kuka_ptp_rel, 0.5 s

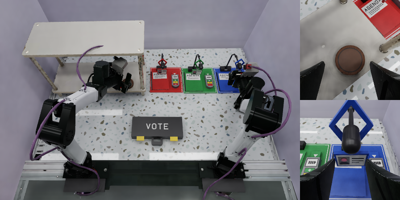R joints -22 106 40 60 -24 -3, 460 -430 117, 100 1 -10, 1 -100 0, 53. L joints -15 95 55 7 18 11, 424 148 116, 70 -50 -52, -58 -81 0, 85. Camera -176 -5 964, 49 2 -87, 0 -100 -2

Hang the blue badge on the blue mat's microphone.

R: PTP_REL {A1 1.04, A2 6.69, A3 2.23, A4 8.19, A5 1.06, A6 1.35}
R: GRIP(12.8)
L: GRIP(85.1)
